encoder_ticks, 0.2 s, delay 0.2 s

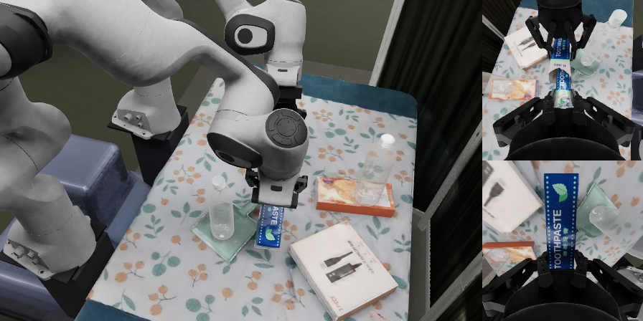R joints -6 8 27 -134 28 140 34, 459 -12 141, -10 34 -93, -98 -19 4, 51. L joints -25 -11 12 -151 -36 146 48, 429 102 183, 9 -39 -91, -97 -23 0, 33. Camera 584 -611 903, -22 64 -74, 94 33 0
1985,2143,2351,521,2363,3639,2430,51,1769,1920,2181,325,1642,3709,2592,33

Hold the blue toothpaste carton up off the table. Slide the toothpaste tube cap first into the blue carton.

1985,2143,2351,521,2363,3639,2431,51,1747,1956,2183,346,1584,3723,2634,0
